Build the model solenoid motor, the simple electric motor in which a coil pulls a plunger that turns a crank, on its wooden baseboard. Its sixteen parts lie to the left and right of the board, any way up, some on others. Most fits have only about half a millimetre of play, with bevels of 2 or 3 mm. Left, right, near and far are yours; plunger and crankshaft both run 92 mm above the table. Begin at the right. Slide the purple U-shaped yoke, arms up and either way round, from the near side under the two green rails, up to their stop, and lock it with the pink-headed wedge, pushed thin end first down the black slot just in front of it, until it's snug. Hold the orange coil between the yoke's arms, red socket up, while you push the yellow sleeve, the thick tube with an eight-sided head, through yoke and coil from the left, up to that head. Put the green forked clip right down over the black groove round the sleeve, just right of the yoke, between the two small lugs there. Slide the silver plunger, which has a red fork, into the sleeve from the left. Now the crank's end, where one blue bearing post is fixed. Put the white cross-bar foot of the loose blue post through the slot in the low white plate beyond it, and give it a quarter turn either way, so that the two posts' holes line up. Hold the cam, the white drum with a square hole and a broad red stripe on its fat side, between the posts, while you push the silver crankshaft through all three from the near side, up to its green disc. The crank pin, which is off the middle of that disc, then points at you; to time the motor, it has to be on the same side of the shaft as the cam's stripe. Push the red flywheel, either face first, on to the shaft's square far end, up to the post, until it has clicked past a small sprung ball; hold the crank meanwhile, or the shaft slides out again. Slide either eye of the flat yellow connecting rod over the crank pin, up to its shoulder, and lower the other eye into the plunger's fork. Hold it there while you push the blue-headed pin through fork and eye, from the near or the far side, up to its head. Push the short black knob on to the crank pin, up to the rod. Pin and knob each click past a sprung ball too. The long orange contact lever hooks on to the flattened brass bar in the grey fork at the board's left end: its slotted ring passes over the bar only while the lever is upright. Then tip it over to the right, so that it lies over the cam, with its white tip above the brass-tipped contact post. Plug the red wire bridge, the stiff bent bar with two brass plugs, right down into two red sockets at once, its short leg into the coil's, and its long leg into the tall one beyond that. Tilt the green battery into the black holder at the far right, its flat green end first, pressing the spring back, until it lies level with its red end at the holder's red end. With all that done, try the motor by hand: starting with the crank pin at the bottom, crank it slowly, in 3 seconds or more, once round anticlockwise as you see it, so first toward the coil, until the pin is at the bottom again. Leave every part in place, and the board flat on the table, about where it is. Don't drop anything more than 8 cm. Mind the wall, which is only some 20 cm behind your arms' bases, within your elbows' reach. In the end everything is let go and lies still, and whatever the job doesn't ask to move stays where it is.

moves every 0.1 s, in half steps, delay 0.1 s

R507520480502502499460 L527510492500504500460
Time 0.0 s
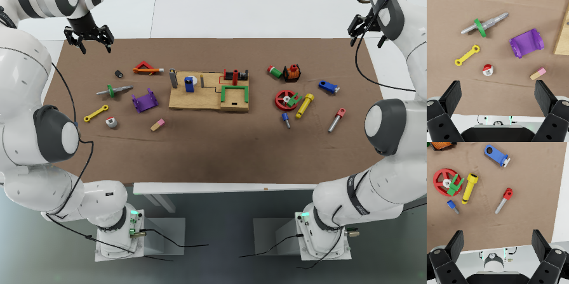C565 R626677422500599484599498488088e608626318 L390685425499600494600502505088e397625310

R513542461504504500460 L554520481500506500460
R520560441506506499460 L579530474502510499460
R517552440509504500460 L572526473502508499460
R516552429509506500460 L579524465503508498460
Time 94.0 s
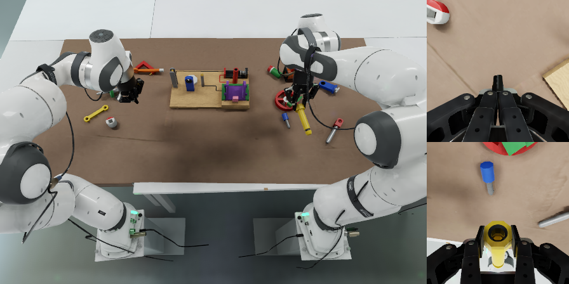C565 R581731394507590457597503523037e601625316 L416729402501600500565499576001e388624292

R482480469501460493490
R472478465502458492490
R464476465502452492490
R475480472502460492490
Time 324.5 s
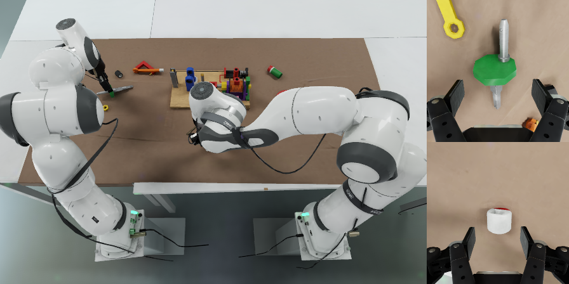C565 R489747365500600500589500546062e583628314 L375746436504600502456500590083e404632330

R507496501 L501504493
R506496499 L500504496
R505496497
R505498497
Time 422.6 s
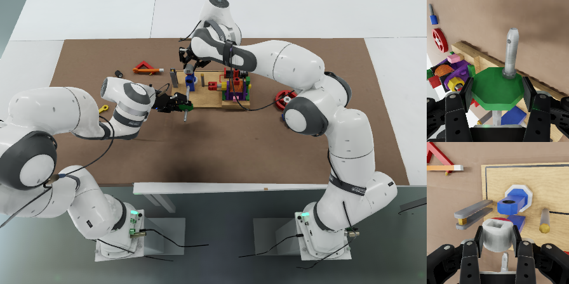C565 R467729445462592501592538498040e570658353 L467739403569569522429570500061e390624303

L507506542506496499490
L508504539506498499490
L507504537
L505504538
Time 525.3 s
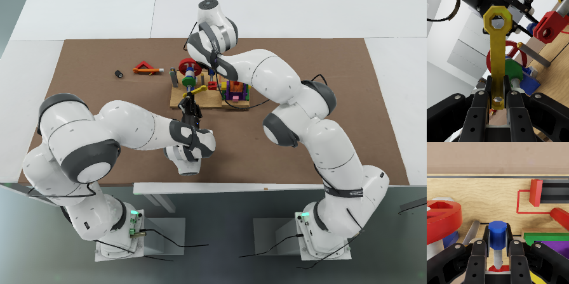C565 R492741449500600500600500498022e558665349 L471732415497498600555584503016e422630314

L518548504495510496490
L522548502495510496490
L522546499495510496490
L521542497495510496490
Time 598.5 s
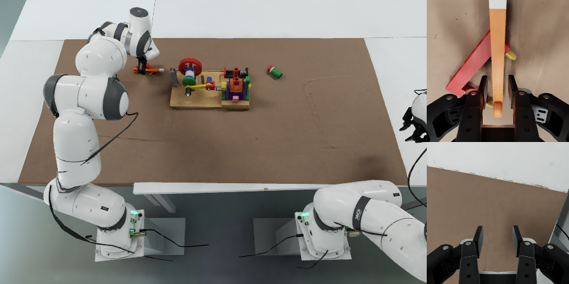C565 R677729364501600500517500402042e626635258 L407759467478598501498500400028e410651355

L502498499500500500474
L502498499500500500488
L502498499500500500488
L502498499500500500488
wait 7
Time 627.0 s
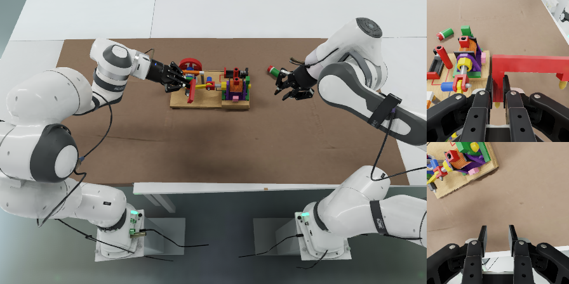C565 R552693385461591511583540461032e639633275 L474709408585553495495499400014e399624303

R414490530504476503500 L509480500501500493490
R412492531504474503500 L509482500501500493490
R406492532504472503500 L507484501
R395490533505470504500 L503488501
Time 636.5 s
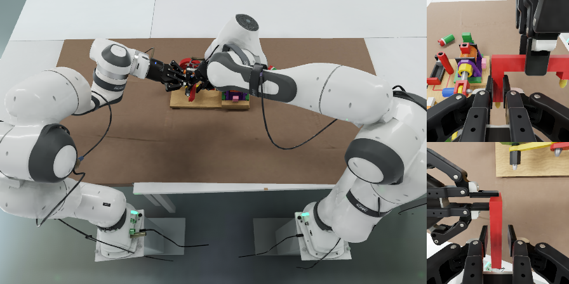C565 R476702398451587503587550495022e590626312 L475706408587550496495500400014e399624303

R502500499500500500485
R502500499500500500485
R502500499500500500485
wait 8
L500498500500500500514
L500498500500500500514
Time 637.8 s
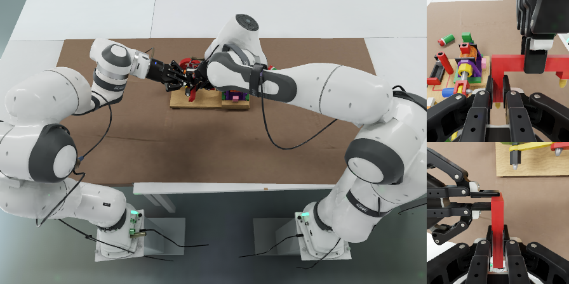C565 R476702398451587503587550495015e590626312 L475706408587550495495500400014e399624303

L500498500500500500514
L500500500500500500506
R500496500
R500494500
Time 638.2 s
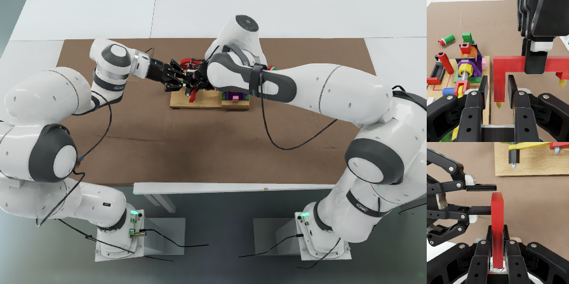C565 R476703398451587503587549495015e590626312 L475706408587550496495500400028e399624303

R500494500
R501496502
R500498500
R500500500
hold
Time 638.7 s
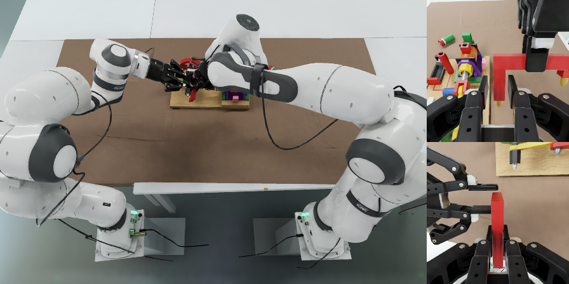C565 R476702398450587503587550495015e590626312 L475706408587550496495500400028e398624303

L479488500
L457474501
L436462501
L424452499
L422448495
L424446492
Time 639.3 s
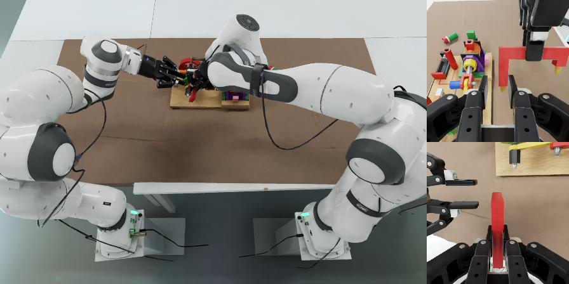C565 R476702398450587503587550495015e590626312 L467703410586550496496500400028e397624302

L448460488
L470474487
L490486487
L499492487
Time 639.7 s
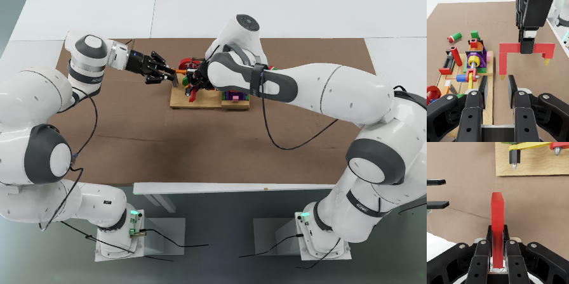C565 R476702398450587503587550495015e590626312 L459698410587550497496500400028e396623300

L499494487
L499494489
L498494492
L499496494
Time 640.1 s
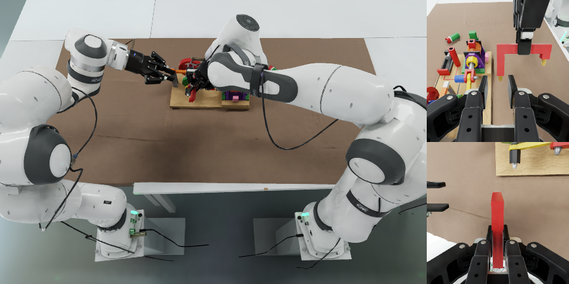C565 R476702398450587503587550495015e590626312 L459697409587550495495500400028e396623299

L498500497
L498502497
L498504497
L498504497
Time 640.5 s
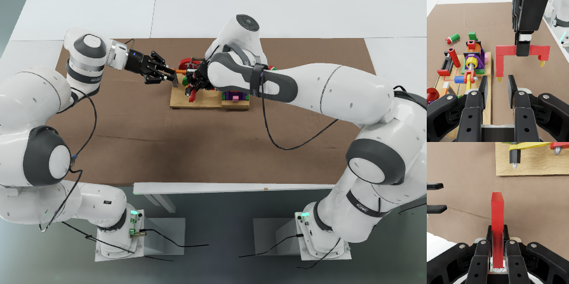C565 R476702398450587503587550495015e590626312 L459696409587550495495500400028e396623299

L498504497
hold
hold
hold
hold
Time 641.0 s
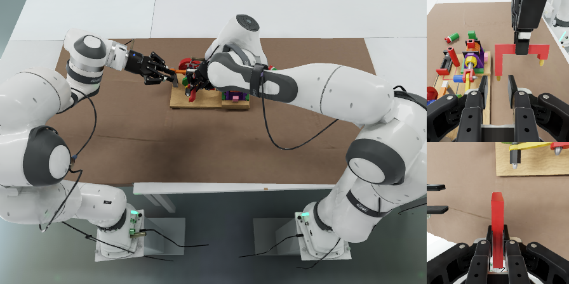C565 R476702398450587503587550495015e590626312 L459697409587550495495499400028e396623298

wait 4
L486508499497496515500
L469514499496490530500
L453518499494484542500
L446516498495482549500
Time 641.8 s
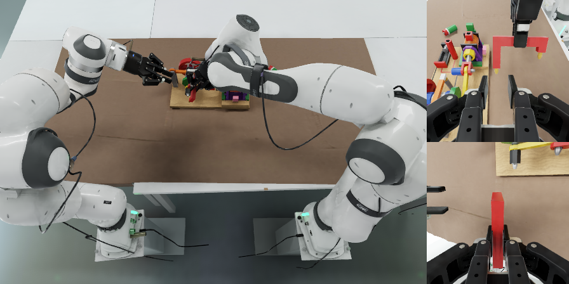C565 R476702398450587503587550495015e590626312 L456699408582557495496497400028e396623297

L439520493496480550500
L432526492496480550500
L424532492496480550500
L420534492496480550500
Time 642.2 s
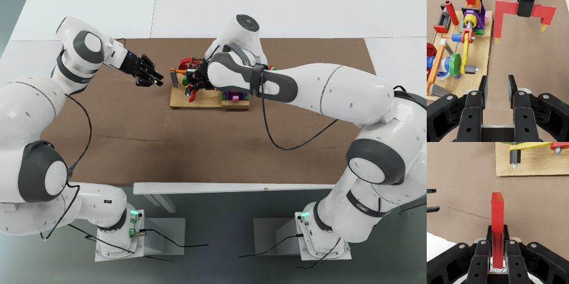C565 R476702398450587503587550495015e590626312 L445702407565576499506494400028e396623290

R522500522500500496490 L430532493496482546500
R543500545500500491490 L438528496497484540500
R564498561499498487490 L445526496497484536500
R552496551499496489490 L463518500500488525500
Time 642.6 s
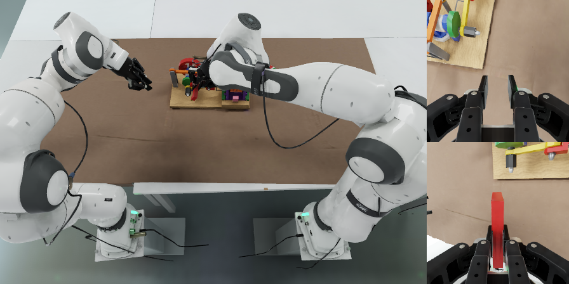C565 R479703401452588504587548494015e591626312 L434706405546589501515494401028e398624286

R552494556499496482490 L466518501500488525500
R551496559498496476490 L463518500499488528500
R556498567497496470490 L458520498499488531500
R540502560497498474490 L470514500499490523500
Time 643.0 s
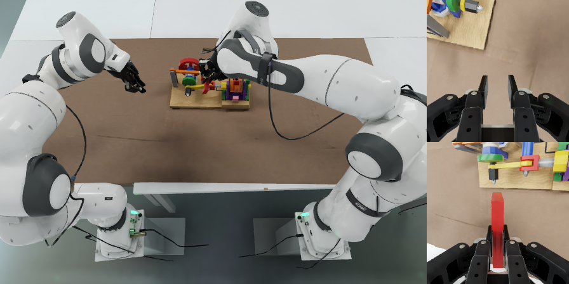C565 R489702408459591503591541495015e591626314 L427709404533594502521494402028e399624284

R540506567498498471490 L470514500500490525500
R543510570499498469490 L468514500499490528500
R552510576497498465490 L463516500500488532500
R539506565498498471490 L476512502500490525500
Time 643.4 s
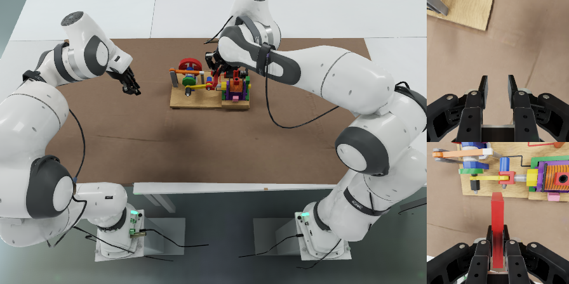C565 R498702415470596502595530496015e588628317 L421711403521598501525496403028e400624284

R541508569498498471490 L479510503500490525500
R546512570499496469490 L478510501498490526500
R556514576498496464490 L473512501499488531500
R542512563498496471490 L482508501499492523500
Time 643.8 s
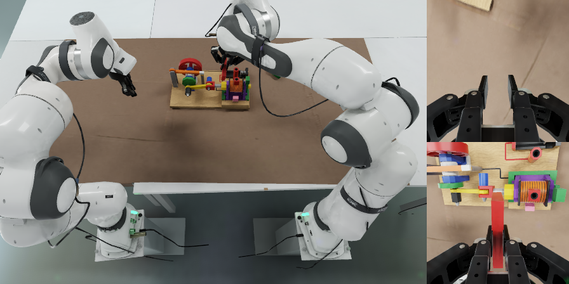C565 R506702423483599501598517495015e583631322 L417713402508600501530498405028e402624283

R540520564500496475490 L492506502499494514500
R543528565498496476490 L499504503499498507500
R546528562499496478490 L500502504
R541538557499496482490 L502502503
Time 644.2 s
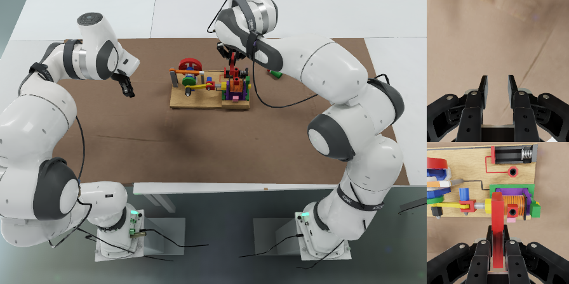C565 R514705432494600500600506496015e578634327 L415713402501600501533500406028e403624284

R532544549499496487490 L504502503
R523540537500496491490 L504502503
R510540526501496493490 L504502503
R502536520502496495490 L502500503
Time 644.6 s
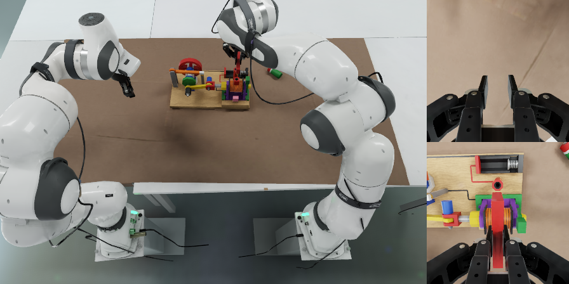C565 R520711437498600499600501495015e576637331 L415714402500600501533501406028e403624284

R496534514 L500500504
R496532509 L500500504
R497530506 L500500504
R496528505 L502500503
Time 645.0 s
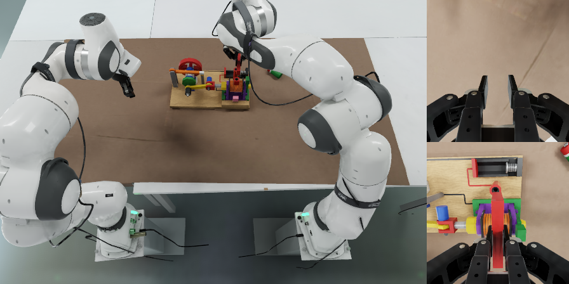C565 R521715439499600500600501496015e575638332 L415714402499600501533501406028e404624284

R496526505 L502500503
R493526504 L502500503
R493522504 L502500503
R493518504 L502500503
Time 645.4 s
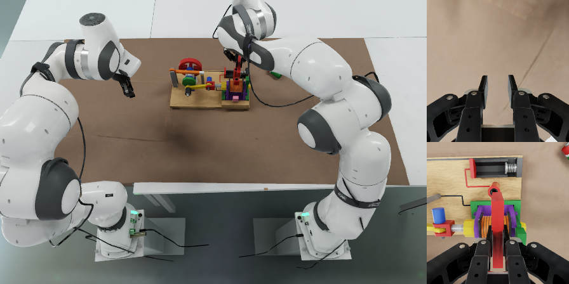C565 R521718439500600500600500495015e575638333 L415714402499600501533501406028e404624284

R490512503 L502500503
R490510503 L502500503
R490508503 L502500503
R490508503
R490508503
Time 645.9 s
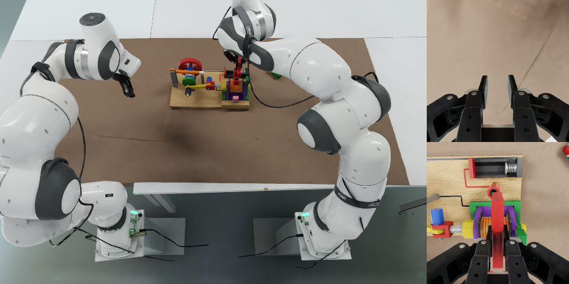C565 R521719439500600500600500496015e574639333 L415714402499600501533501406028e404624284

R493504504
R496502505
R498498505
R501494506
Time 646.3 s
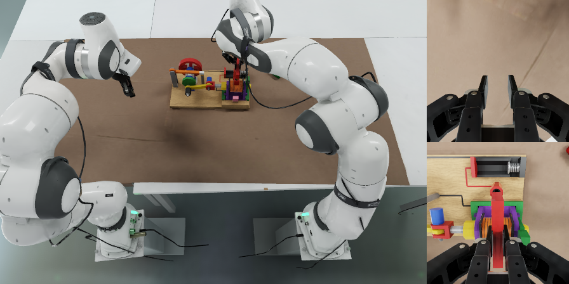C565 R520721439501600500600499497015e573639333 L415714403499600500533501406028e403624284

R500496504
R500496500
hold
R500500496
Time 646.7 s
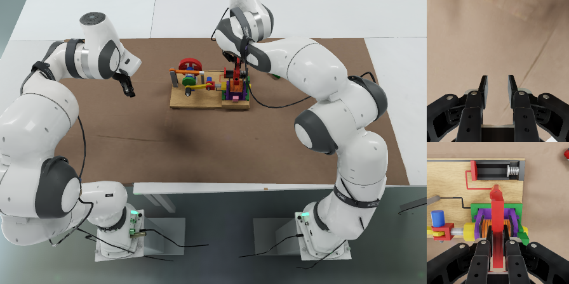C565 R520720440501600501600499497015e573639333 L415714403499600500533501406028e403624284

R500502496
R500502496
R500500496
hold
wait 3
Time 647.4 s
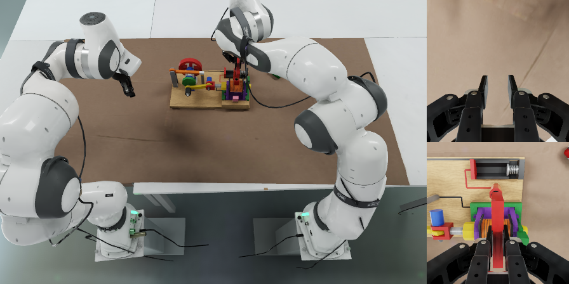C565 R520720440501600500600499497015e573640333 L415714403499600500533501406028e403624284

R497502499
R498506501
R498510501
R498514501
R500518500
R500520500
R500516500
R498512501
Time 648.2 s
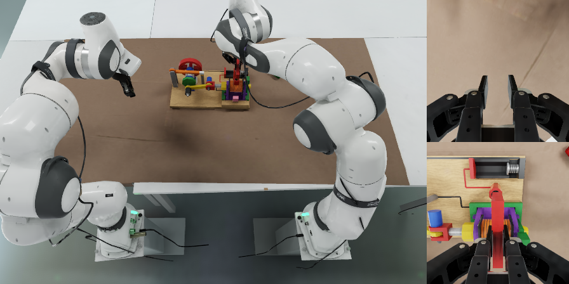C565 R520722439502600499600498497015e573640333 L415714403499600500533501406028e403624284

R500508500
R500508500
R500508500
R500508500
R500508500
R500506500
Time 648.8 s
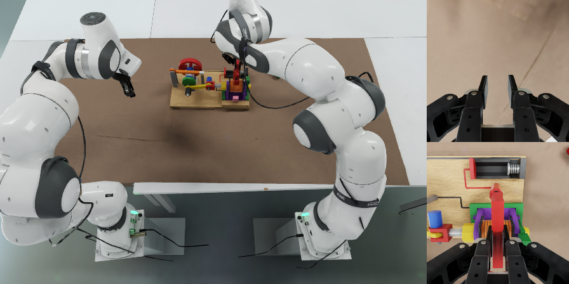C565 R520722440501600500600499497015e572640334 L415714403499600500533501406028e403624284

hold
hold
hold
R502496499
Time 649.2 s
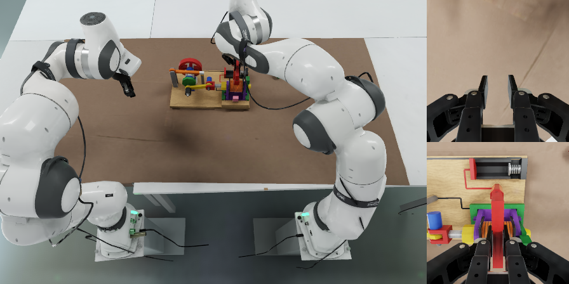C565 R520724440501600500600499497015e572640333 L415714403499600500533501406028e403624284

R502496499
R502496499
R502496499
R502496499
R502496499
R502496499
R502496499
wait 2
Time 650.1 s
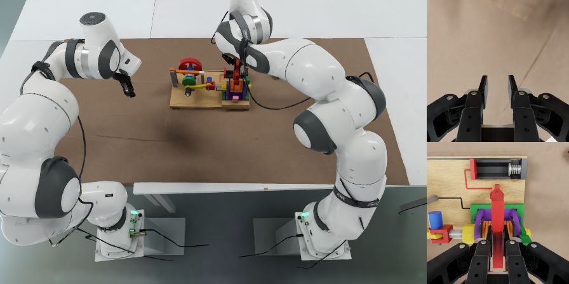C565 R520723440500600500600500497015e573640333 L415714403499600500533501406028e403624284

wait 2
R502508499
R500512500
R502516499
R501520497
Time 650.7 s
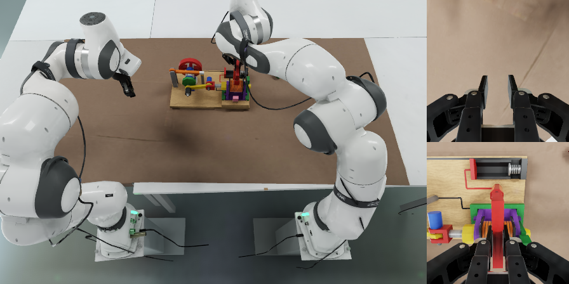C565 R520723440500600500600500497015e573640333 L415714403499600500533501406028e403624284

R503522496
R503524496497500499490
R504524495
R504530495496500497490
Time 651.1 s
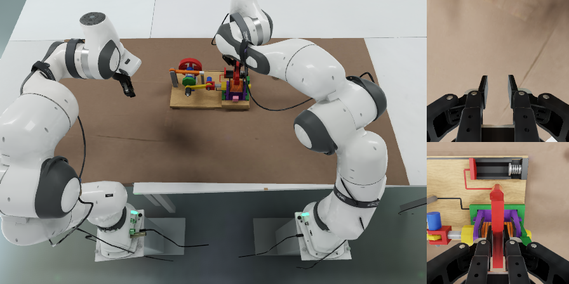C565 R520725439500600500600500497015e573640333 L415714403499600500533501406028e403624284

R506536494495500496490
R507538492495500496490
R507538492495500496490
R508538493495500496490
R508538493495500496490
R507538492495500496490
R507538492495500496490
R508538493495500496490
R508538493495500496490
R508538493495500496490
R504520495496500497490
R502500499500500500490
R502500499500500500516
R502500499500500500516
R502500499500500500516
R502500499500500500507
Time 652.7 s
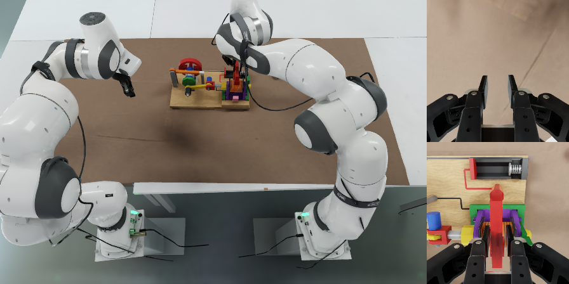C565 R520725439500600500600500497027e573640333 L415714403499600500533501406028e403624284

hold
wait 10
R499478503
R501454502
R504432503498508501500
